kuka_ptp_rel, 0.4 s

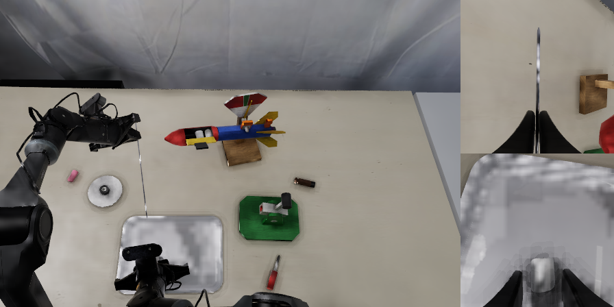R joints 83 128 -84 -43 47 101, 178 140 34, 57 12 -82, 20 -98 0, 29. L joints 4 119 -88 -47 52 12, 480 201 139, 37 -54 -76, 15 -77 62, 2. Camera -4 -3 926, 48 -5 -88, -2 -100 4

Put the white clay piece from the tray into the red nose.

R: PTP_REL {A1 -0.64, A2 1.27, A3 -0.32, A4 -0.68, A5 -1.01, A6 0.41}
R: GRIP(28.1)
L: GRIP(0.0)
